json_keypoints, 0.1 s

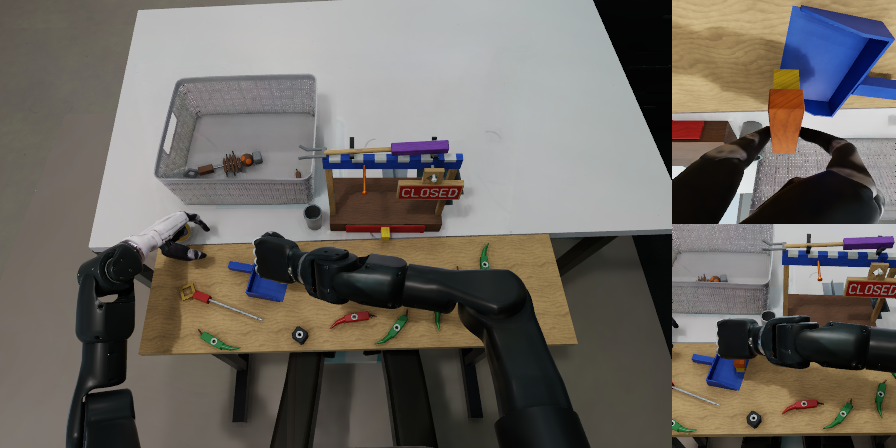R 475 113 73, 50 -2 -86, 6 100 1, 21, tips 2 92 166, 2 134 185, -10 96 122, -27 101 119, -48 106 117. L 532 281 59, -2 -54 -84, 100 0 -3, 52, tips -5 92 166, -4 160 173, 7 109 114, 24 112 115, 42 111 114. Camera 146 -12 862, 45 2 -89, -4 -100 -4
{"right": {"points": [415.0, 115.1, 176.5, 474.2, 92.2, 72.6, 476.5, 133.3, 73.0], "thumb": [2.5, 92.0, 166.1], "index": [1.5, 133.6, 184.8], "middle": [-10.4, 95.9, 121.6], "ring": [-27.3, 101.2, 119.3], "little": [-47.9, 105.7, 117.2]}, "left": {"points": [534.4, 345.9, 159.8, 567.7, 281.1, 57.9, 495.6, 281.3, 59.7], "thumb": [-5.0, 92.3, 166.2], "index": [-3.7, 159.8, 173.3], "middle": [6.6, 109.4, 114.1], "ring": [24.3, 112.2, 115.2], "little": [42.3, 110.8, 113.8]}}

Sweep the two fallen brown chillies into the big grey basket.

{"right": {"points": [414.2, 135.8, 166.3, 474.1, 123.7, 62.6, 475.0, 144.1, 62.7], "thumb": [2.4, 91.8, 166.2], "index": [1.5, 133.5, 184.8]}, "left": {"points": [548.6, 368.0, 166.5, 594.2, 308.0, 63.6, 508.2, 302.2, 65.1], "thumb": [-5.3, 88.6, 166.7], "index": [-4.0, 164.1, 173.0]}}
